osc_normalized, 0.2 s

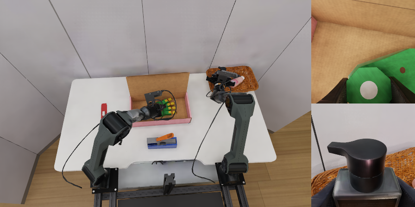R 556 -390 106, 88 -37 -30, -37 -93 6, 60. L 364 56 60, 48 13 -87, 24 -97 -1, 46. Camera -147 23 1051, 48 0 -88, -4 -100 -2

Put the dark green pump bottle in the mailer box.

[-0.013, 0.004, 0.107, -0.003, 0.006, 0.004, 0.61, -0.025, 0.011, 0.113, 0.012, 0.016, 0.004, 0.98]
